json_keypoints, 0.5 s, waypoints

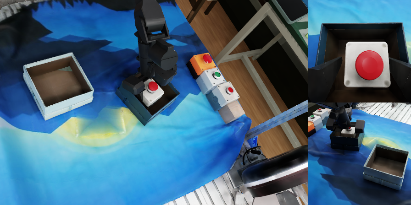R 558 50 63, 46 17 -87, 32 -95 -1, 86. Camera 835 -361 759, -28 48 -83, 42 84 35
{"arm": {"points": [501.8, 30.0, 167.1, 540.6, 100.2, 63.3, 574.4, -0.2, 62.1]}}

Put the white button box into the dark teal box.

{"arm": {"points": [496.0, 28.9, 208.6, 535.3, 99.2, 105.1, 569.2, -1.0, 103.9]}}
